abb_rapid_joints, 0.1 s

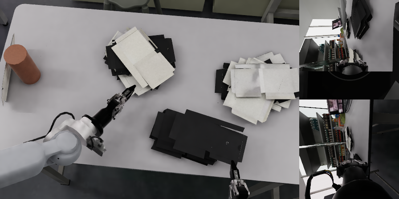R joints -113 67 40 125 116 -1 -5, 375 -269 84, 97 17 -18, -19 4 -98, 0. L joints 17 -37 55 -102 32 23 -11, 573 60 73, 83 -51 -22, -12 21 -97, 27. Camera 141 -54 1117, 36 5 -93, 14 -99 0
T_ROB_R: MoveAbsJ [-113.0,67.1,39.6,124.8,116.4,-1.3,-4.8], vmax, fine, tool0;
T_ROB_R: g_MoveTo 0.5;
T_ROB_L: MoveAbsJ [17.3,-36.8,54.7,-101.5,31.9,22.7,-10.9], vmax, fine, tool0;
T_ROB_L: g_MoveTo 26.7;

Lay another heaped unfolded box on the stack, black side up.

T_ROB_R: g_MoveTo 0.0;
T_ROB_L: MoveAbsJ [19.3,-38.2,52.8,-103.0,32.2,28.1,-9.3], vmax, fine, tool0;
T_ROB_L: g_MoveTo 27.0;
